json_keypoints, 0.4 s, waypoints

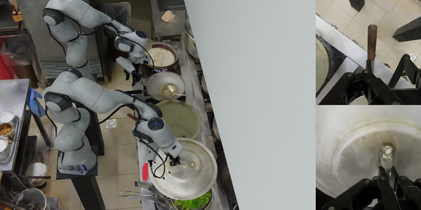R 512 -514 443, 32 -6 -95, 18 98 0, 11. L 311 99 378, -24 -15 -96, -59 81 2, 55. Camera 321 -1318 1968, 7 61 -79, 99 -11 0
{"right": {"points": [474.1, -507.3, 557.0, 509.1, -529.5, 443.3, 514.7, -499.0, 443.3]}, "left": {"points": [339.9, 117.6, 493.1, 288.7, 129.6, 378.8, 333.3, 69.0, 377.3]}}

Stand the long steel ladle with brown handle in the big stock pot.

{"right": {"points": [474.3, -507.2, 557.0, 510.3, -524.0, 443.3, 514.0, -504.3, 443.3]}, "left": {"points": [355.2, 115.5, 411.5, 300.0, 120.9, 298.6, 344.1, 60.4, 299.0]}}
